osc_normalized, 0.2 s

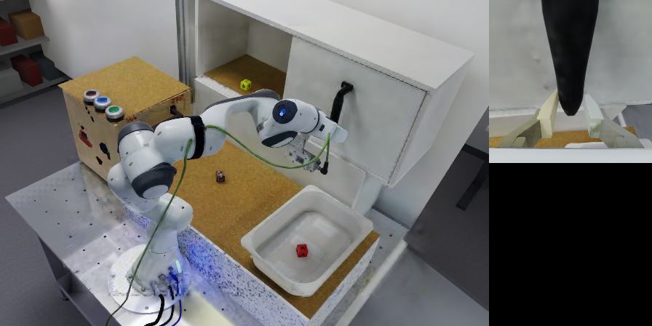R 532 -297 372, 84 -5 -54, -6 -100 0, 31. Camera -550 -820 1177, 58 49 -65, 68 -73 6

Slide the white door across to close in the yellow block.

[-0.002, 0.156, 0.001, 0.000, 0.000, 0.000, 1.00]
